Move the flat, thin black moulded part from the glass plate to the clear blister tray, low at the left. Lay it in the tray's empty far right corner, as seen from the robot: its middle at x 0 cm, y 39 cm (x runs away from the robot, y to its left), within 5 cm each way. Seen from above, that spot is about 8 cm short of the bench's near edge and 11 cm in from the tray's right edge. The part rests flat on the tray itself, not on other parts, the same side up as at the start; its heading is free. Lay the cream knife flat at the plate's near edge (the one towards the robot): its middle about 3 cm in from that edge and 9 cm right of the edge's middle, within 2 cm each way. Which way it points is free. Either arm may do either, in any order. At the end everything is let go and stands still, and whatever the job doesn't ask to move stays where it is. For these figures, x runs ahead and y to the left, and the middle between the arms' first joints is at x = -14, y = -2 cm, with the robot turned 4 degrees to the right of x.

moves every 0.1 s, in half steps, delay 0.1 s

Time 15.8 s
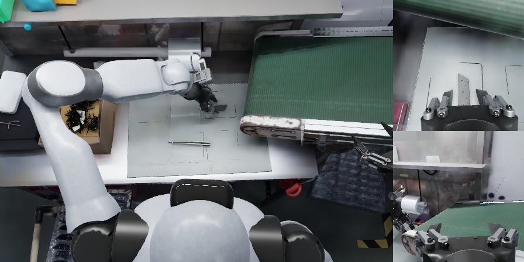C569 R616700330464528589592498538090e610710187 L526776378550586507514500401045e424659334

L504512502e516496504
L504512502e514494503
L500512504
L500508504
L500512502
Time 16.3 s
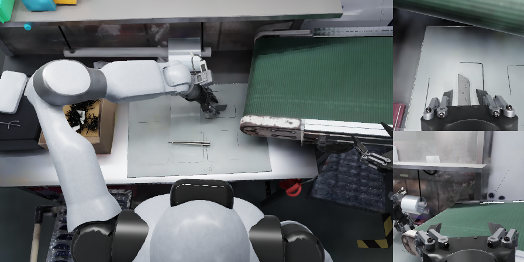C569 R616700330464528589592498538090e610710187 L527779378550586507514500401045e426659335

L500514502
L500500500
L500500500
hold
hold
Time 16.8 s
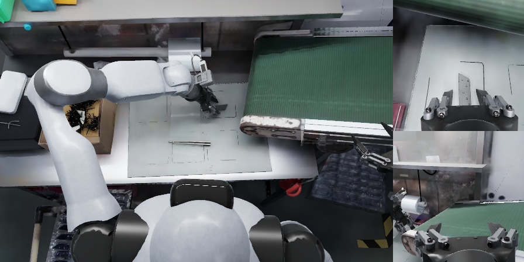C569 R616700330464528589592498538090e610710187 L527779378550586508514501401045e427660335

L502500500500500498486
L502500500500500498486
L500500500500500500460
L500500500500500500466
L500500500500500500478
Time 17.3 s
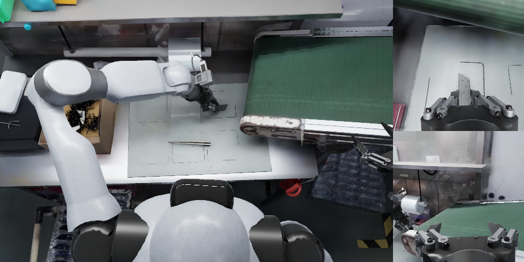C569 R616700330464528589592498538090e610710187 L527779378550586508514501401022e427659335

L500500500500500500479
L500500500500500500479
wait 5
L500492500
L500484500
L500464498
L501450494
L499442488
L494442481
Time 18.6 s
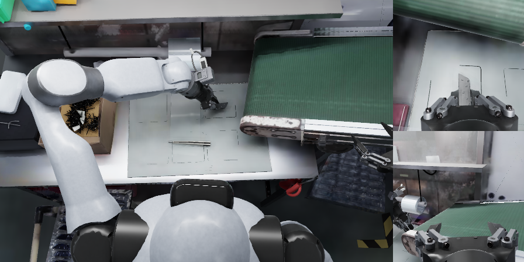C569 R616700330464528589592498538090e610710187 L527772377550586508514500401022e425656333

L490454477
L488466477
L491482485e499472486
L496492496e507480493
hold
